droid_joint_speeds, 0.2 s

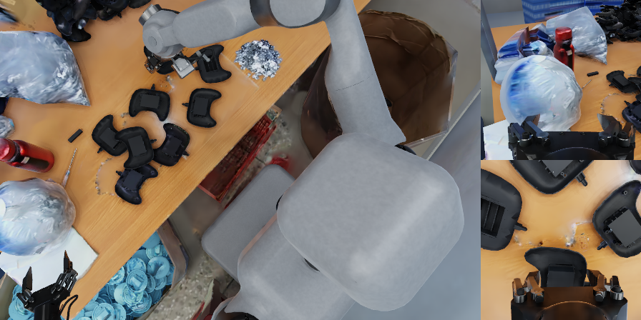R joints -121 -73 63 81 -2 23 -36, 619 -137 53, 31 -2 -95, 13 99 2, 70. L joints 134 -29 -104 -115 -67 34 31, 414 436 173, 75 -33 -58, -39 -92 2, 88. Camera 130 64 1108, 11 -13 -99, -74 -67 0

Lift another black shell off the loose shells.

[-0.20, -0.05, -0.03, -0.05, -0.11, -0.16, 0.08, 0.67, 0.00, 0.00, 0.00, 0.00, 0.00, 0.00, 0.00, 0.00]
